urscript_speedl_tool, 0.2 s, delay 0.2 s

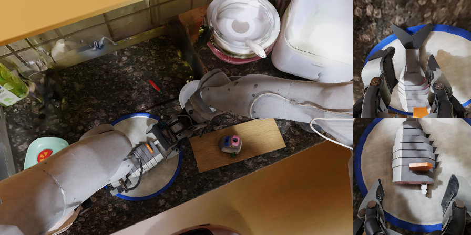R -55 766 178, -68 57 -46, -59 -4 81, 89. L -173 770 84, -14 99 -10, -56 0 83, 41. Camera 812, 0 94 33, 100 0 0

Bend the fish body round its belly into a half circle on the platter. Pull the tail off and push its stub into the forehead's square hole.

speedl(in_tool([-0.005, -0.002, 0.022, -0.01, 0.01, 0.01]), a=5) # right
rq_move(65) # right
speedl(in_tool([0.000, 0.004, 0.021, 0.00, 0.00, 0.00]), a=5) # left
rq_move(167) # left
